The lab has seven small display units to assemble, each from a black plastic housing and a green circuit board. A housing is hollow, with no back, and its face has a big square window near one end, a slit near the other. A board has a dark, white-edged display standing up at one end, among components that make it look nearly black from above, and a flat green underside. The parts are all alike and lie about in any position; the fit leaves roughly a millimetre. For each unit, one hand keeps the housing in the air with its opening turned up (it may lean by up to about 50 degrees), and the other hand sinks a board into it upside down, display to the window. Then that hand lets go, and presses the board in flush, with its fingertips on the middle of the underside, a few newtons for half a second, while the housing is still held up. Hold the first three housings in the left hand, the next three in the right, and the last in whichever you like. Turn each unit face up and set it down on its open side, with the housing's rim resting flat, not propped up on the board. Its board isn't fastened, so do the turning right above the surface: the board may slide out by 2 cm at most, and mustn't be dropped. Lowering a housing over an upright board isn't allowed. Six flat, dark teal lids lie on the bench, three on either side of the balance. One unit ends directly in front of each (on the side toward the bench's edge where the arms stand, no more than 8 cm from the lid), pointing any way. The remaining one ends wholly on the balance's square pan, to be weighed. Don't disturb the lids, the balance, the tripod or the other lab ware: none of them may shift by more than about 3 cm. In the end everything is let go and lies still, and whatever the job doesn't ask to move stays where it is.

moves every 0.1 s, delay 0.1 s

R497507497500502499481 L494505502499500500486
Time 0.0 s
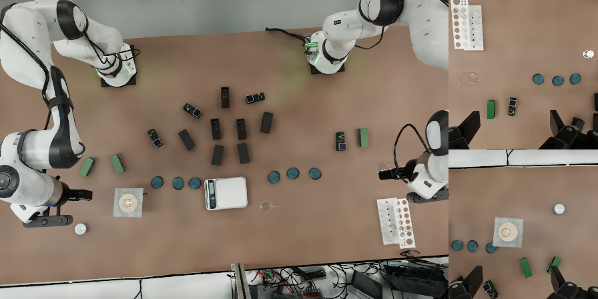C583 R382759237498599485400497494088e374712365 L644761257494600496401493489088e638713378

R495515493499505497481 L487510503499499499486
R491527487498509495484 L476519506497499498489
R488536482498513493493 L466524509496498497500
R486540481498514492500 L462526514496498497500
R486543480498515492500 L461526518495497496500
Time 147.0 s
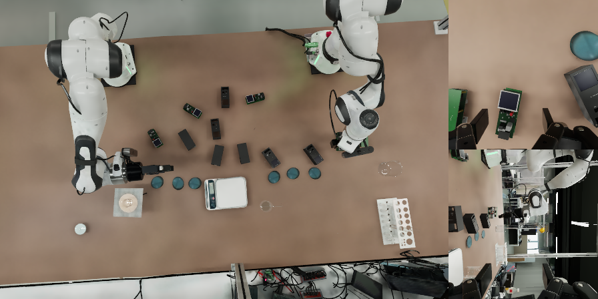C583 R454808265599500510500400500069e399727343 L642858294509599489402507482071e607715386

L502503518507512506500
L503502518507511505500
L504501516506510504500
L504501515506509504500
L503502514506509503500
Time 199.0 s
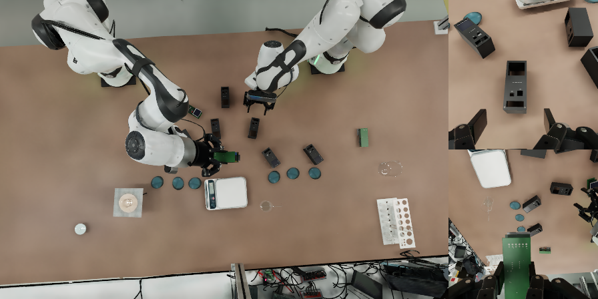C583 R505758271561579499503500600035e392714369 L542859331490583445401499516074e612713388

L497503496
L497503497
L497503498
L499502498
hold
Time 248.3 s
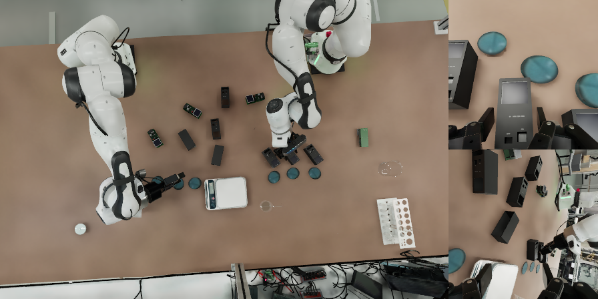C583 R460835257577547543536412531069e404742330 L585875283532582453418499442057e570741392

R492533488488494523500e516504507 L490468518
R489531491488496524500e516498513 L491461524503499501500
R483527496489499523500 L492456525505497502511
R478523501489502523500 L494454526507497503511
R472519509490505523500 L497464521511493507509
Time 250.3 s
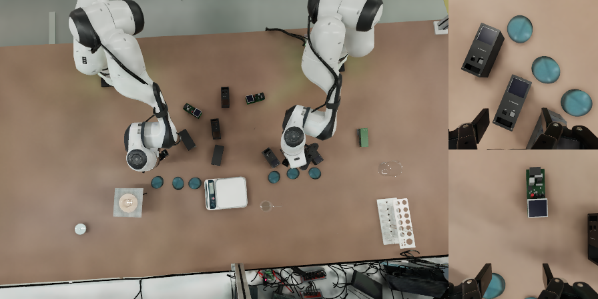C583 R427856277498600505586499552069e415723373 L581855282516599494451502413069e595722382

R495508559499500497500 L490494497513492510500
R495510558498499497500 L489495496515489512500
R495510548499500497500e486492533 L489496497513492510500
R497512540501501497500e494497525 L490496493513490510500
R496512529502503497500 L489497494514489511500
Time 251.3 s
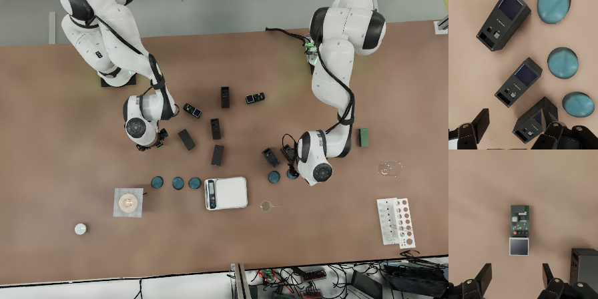C583 R426855295499600498583502556069e410719391 L580852280488596525482523404069e598727367

R493509511503502499500 L485491492517482515500
R495508511503502500500 L485490492517482515500
R498506508503501500500e509506505 L485489493517482515500
R500503504e510506505 L485487493517482515500
L485486493516482516500
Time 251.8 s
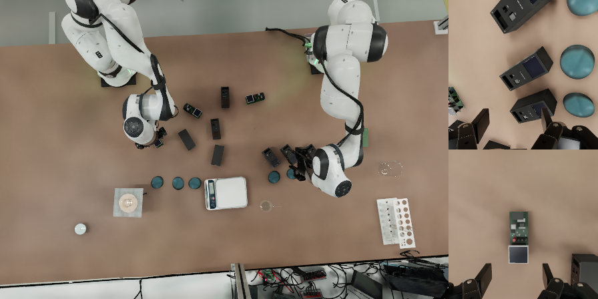C583 R425858298500600500584500554069e412720393 L579850278465586537501540408069e602732357

R500499497 L486484493516483516500
R501499497 L486482494516483517500
R503498497 L487480494517483517500
R503498498e505503503 L487478494517483517500
R502499499e505504504 L487476494517483517500
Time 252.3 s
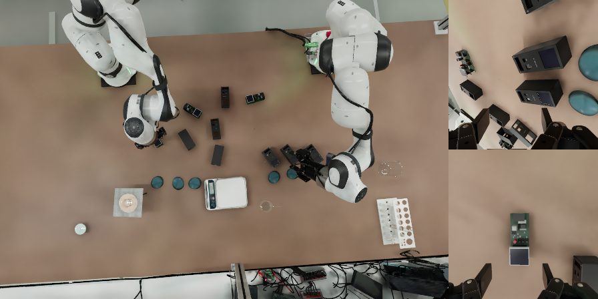C583 R424858298499600501584501554069e414722394 L578847277442570541514559420069e607736350

L487475494516483518500
L487473494516483518500
L488471495516484518500
L489469497517484518500
L490468499517483518500
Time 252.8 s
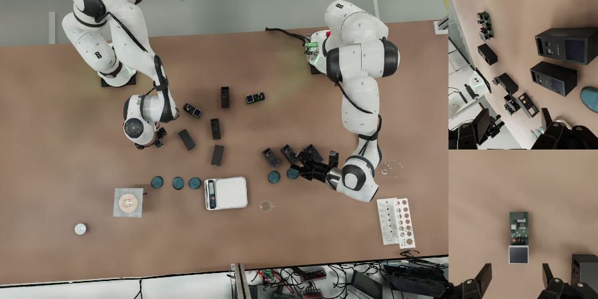C583 R424858298499600501584500554069e416723395 L576841276423550538520577439069e613738345

L490466500517483518500
L491463500517482517500
Re504503504 L491460501517482517500
Re504503504 L491456502517482517500
L491450503517481517500
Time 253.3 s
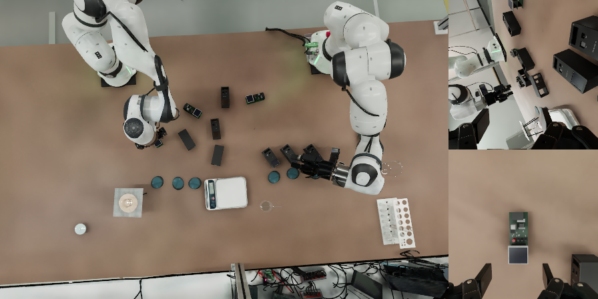C583 R425858298500600501584500554069e416723395 L575835275409530528518591462069e618738344

L492447504516480517500
L493444505515480516500
L493444506514481515500
L494451506511484513500
L494456505508486511500
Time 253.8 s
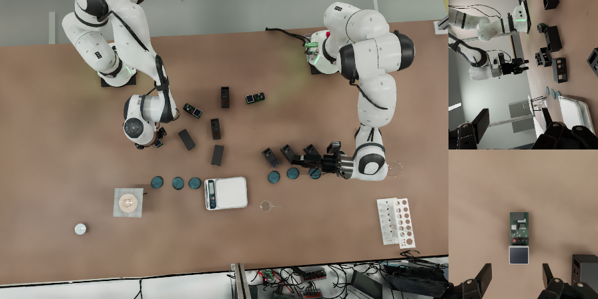C583 R424858298499600501584500554069e417724396 L574825275402514513512598484069e621733348

L495462503506487509500
L495466502505488508500
L495468501503490507500
L496470501503491506500
Re503503503 L496474500501493505500
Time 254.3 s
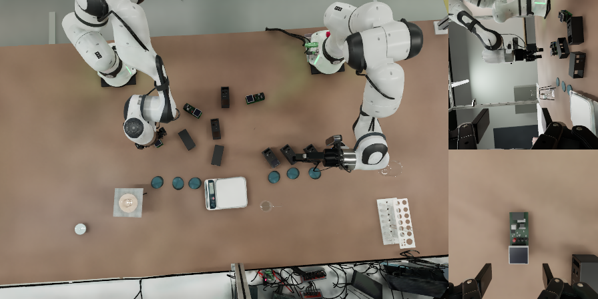C583 R424858298499600501584500554069e417724396 L574816276400505500505600497069e624727354

Re503503503 L496475500501493505500
L495475500501493505500
L495475500501492505500
L495477500500494504500
L495480500499495503500
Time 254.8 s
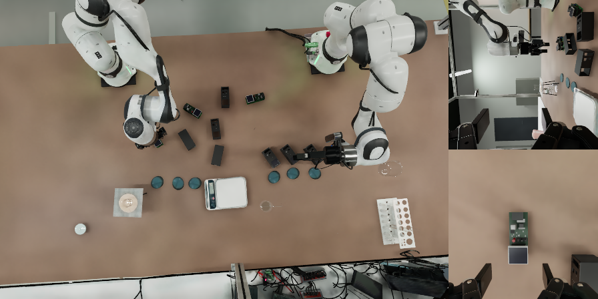C583 R424858298500600501584500554069e418724396 L574813276400503494503600501069e626724358

L495482500498497503500
L495483499498497503500
L494484499498498503500
L494484498498498503500
L495486499498498502500
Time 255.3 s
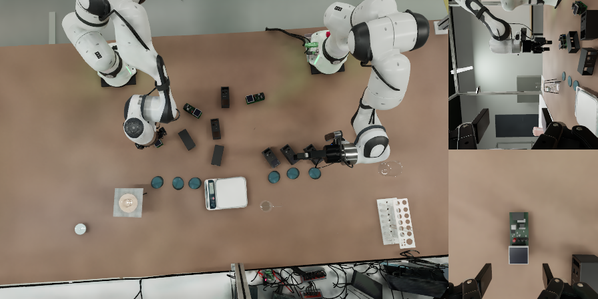C583 R424858298499600501584500554069e418724397 L574811276400502492501600501069e627722360

L498490500
L500494500
L502498500
hold
L501503499
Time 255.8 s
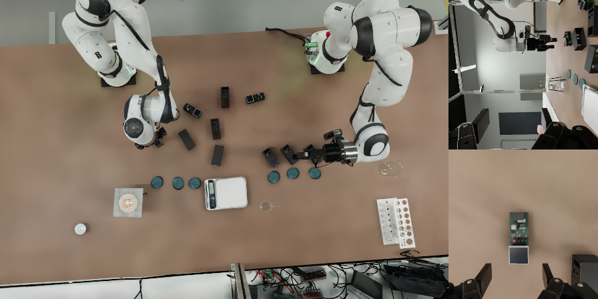C583 R424858298499600501584500554069e418724396 L573807276400500490500600500069e628721362

L501503499
L500502499
L500502499
L500502499
L500502499
L500502499
L500502499
L500502499
L500502499
L500502499
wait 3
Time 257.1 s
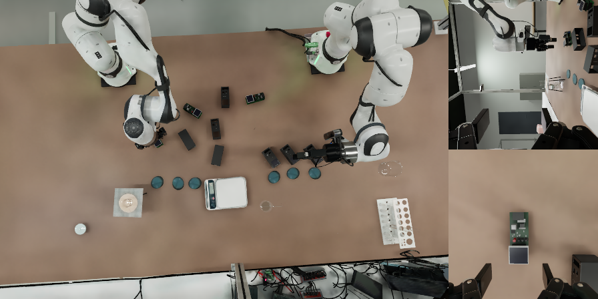C583 R424858298499600501584500554069e418724396 L573808276401500490500600501069e628721362

hold
hold
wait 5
R500504501
R499508502500501499500
R497516504
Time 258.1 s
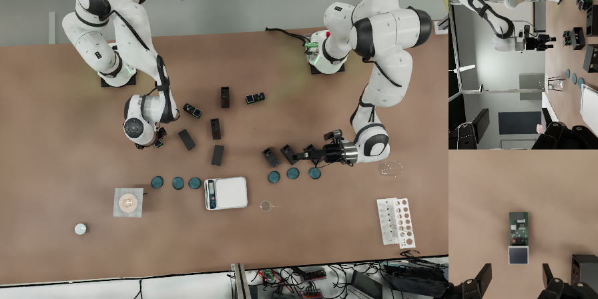C583 R424858298499600501584500554069e418724396 L573808276400500490500600500069e628721362

R494523505
R493527504
R493529504
R495527503
R496524502
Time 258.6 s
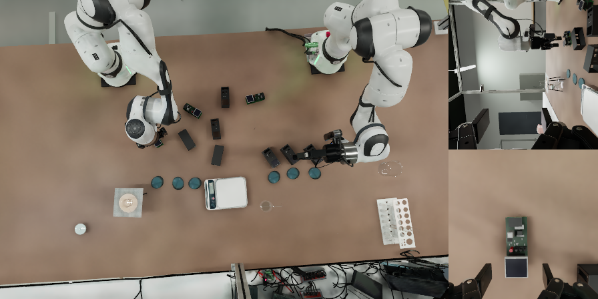C583 R423866300500600502585499553069e421726392 L573808276400500490500600500069e628721362

R497518501
R497514500
R498511499
R499509498
R499509498
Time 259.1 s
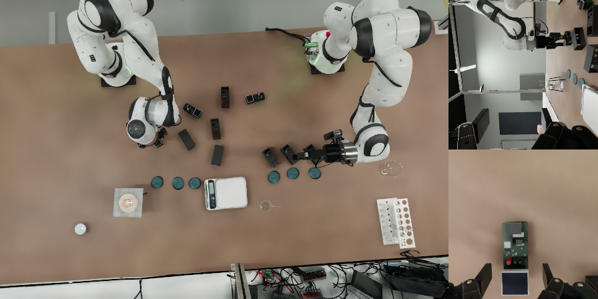C583 R423873301500600502585499553069e423728387 L573808276400500490500600500069e628721362

R498507498
R497507498
R496507497
R496505497
R496503497497500502500
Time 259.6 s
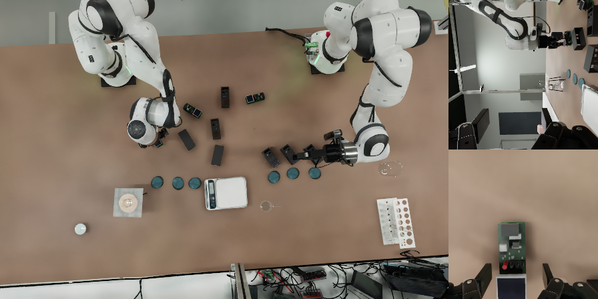C583 R423876301501600503585498553069e424728385 L573808276400500490500600500069e628721362

R495501496497500502500
R495501497497500502500
R495501497
R495501497
R495501498
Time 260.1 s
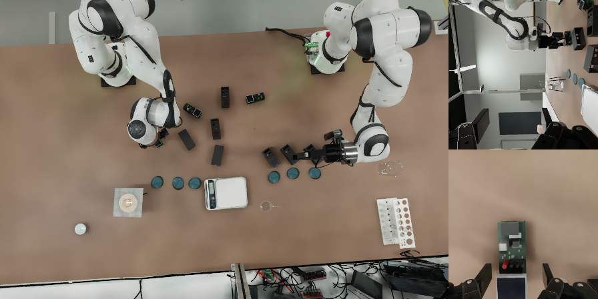C583 R424876301501600502585498553069e424728385 L573808276400500490500600500069e628721362

R495501500
R495501501
R496501501
R498501501
hold
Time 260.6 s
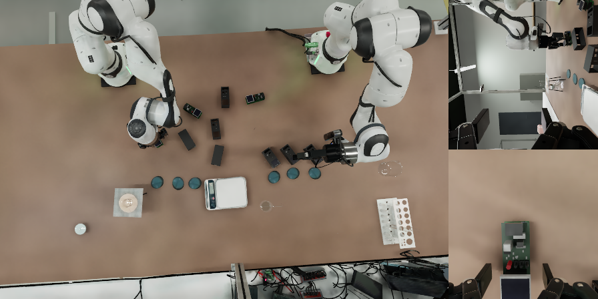C583 R422876300500600500585500553069e424728385 L573808276400500490500600500069e628721362

hold
hold
hold
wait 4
R500499500500501500460
R500499500500501500460
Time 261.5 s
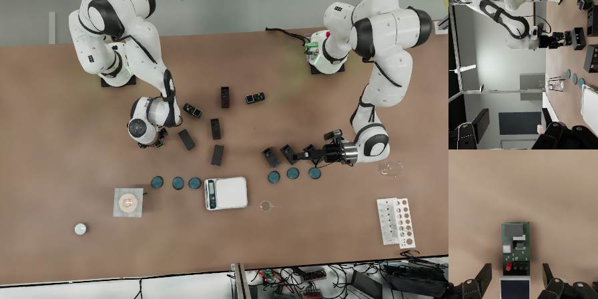C583 R422877301500600500585500553067e425729385 L573808276400500490500600500069e628721362

R500499500500501500460
R500499500500500500460
R500499500500500500460
R499499499500500500462
R499499500500500500465
